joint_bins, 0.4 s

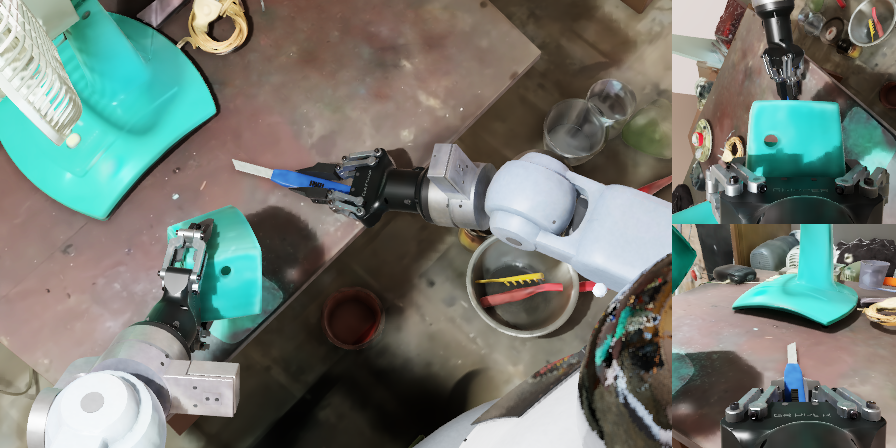R joints -66 62 7 103 17 -19 -11, 491 -57 10, 72 54 -43, 60 -80 1, 21. L joints -20 -16 75 -124 9 6 22, 429 98 146, 46 -58 -67, -53 43 -73, 91. Camera 76 201 1218, 27 -20 -94, -60 -80 0

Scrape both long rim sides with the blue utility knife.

144 101 121 141 117 129 100 0 128 128 128 128 128 128 128 123
